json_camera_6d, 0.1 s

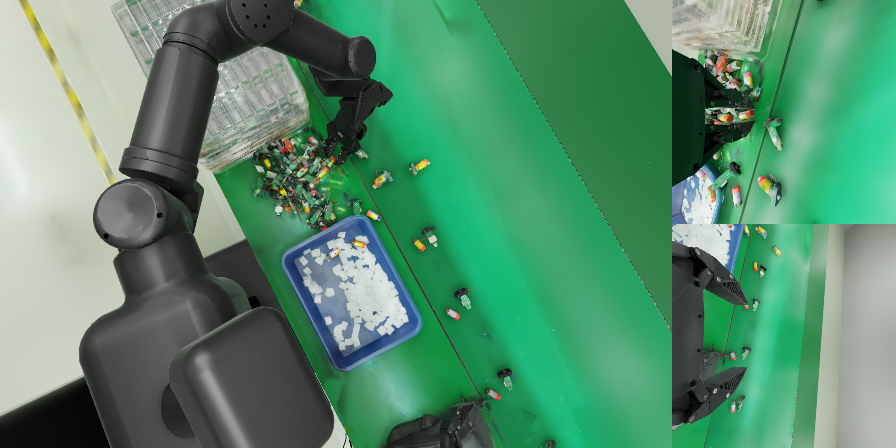R 311 392 785, 64 -45 63, 61 79 -6, 108. L -4 -177 1044, -23 33 91, 74 68 -6, 24. Camera 1047, 0 -8 -100
{"right": {"position": [0.311, 0.392, 0.785], "rotation": [0.465, -0.424, -0.777, 0.612, 0.788, -0.063], "gripper": 0.108}, "left": {"position": [-0.004, -0.177, 1.044], "rotation": [0.636, -0.658, 0.403, 0.735, 0.675, -0.059], "gripper": 0.024}}

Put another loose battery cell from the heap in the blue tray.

{"right": {"position": [0.311, 0.392, 0.785], "rotation": [0.465, -0.424, -0.777, 0.612, 0.788, -0.063], "gripper": 0.108}, "left": {"position": [-0.005, -0.178, 1.047], "rotation": [0.636, -0.661, 0.398, 0.736, 0.675, -0.053], "gripper": 0.025}}
